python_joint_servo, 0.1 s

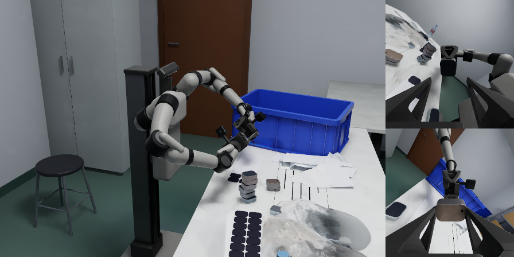R joints -40 64 -60 -116 11 -47 -20, 388 5 192, 0 100 -1, 71 0 70, 57. L joints -50 81 -65 -119 92 14 -62, 390 80 194, 0 -100 0, -70 0 71, 75. Torso joints 480. Base. Camera 743 -1685 871, -31 89 -34, 95 33 0
right.servo_j([-0.690, 1.125, -1.043, -2.024, 0.195, -0.827, -0.355])
right.gripper.move(0.057)
left.servo_j([-0.879, 1.417, -1.132, -2.076, 1.607, 0.246, -1.085])
left.gripper.move(0.075)
torso.move(0.480)
base.move(0.000, 0.000, 0.000)

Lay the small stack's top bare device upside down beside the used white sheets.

right.servo_j([-0.690, 1.125, -1.042, -2.026, 0.195, -0.827, -0.354])
right.gripper.move(0.016)
left.servo_j([-0.879, 1.409, -1.132, -2.078, 1.609, 0.246, -1.068])
